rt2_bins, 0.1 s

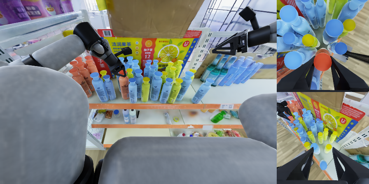R 492 -300 339, 57 58 -58, 72 -70 1, 54. L 498 149 199, 21 -42 -88, -89 -45 0, 43. Base. Camera 66 60 494, 69 0 -72, 1 -100 0

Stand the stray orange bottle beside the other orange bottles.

0 128 128 128 128 128 128 98 128 128 128 128 128 128 255 128 128 128
